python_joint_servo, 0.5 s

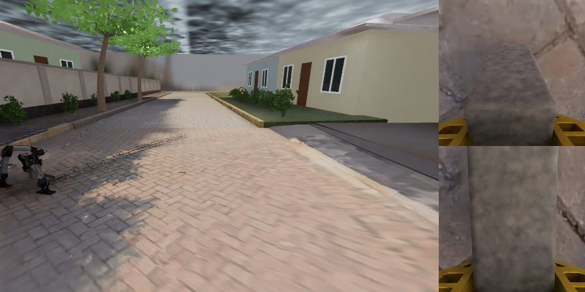R joints 70 136 130 -69 14 39, 215 165 109, 31 16 -94, 48 -88 1, 42. L joints -11 110 92 -73 1 -40, 350 241 111, -2 -1 -100, 49 -87 0, 42. Camera -1555 -2605 1122, 93 22 -28, 23 -97 0
right.servo_j([1.223, 2.366, 2.272, -1.207, 0.244, 0.684])
right.gripper.move(0.042)
left.servo_j([-0.184, 1.916, 1.603, -1.273, 0.015, -0.700])
left.gripper.move(0.042)

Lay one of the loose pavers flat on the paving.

right.servo_j([1.067, 2.090, 1.966, -0.969, 0.132, 0.227])
right.gripper.move(0.000)
left.servo_j([-0.210, 1.977, 1.833, -1.303, 0.031, -1.002])
left.gripper.move(0.000)
